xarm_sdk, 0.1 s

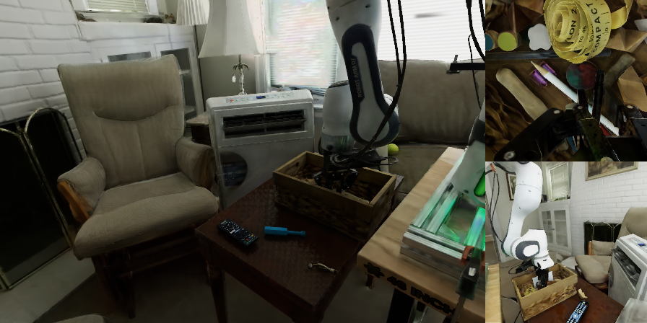R 327 17 39, -1 -1 -100, 61 79 -1, 22. Camera -13 666 512, 68 -59 -43, -68 -73 -7
arm.set_servo_cartesian([327.2, 17.2, 38.8, -179.2, -0.4, 142.1])
arm.set_gripper_position(221)

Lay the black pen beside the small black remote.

arm.set_servo_cartesian([328.1, 19.1, 38.8, -179.8, -0.2, 142.1])
arm.set_gripper_position(222)
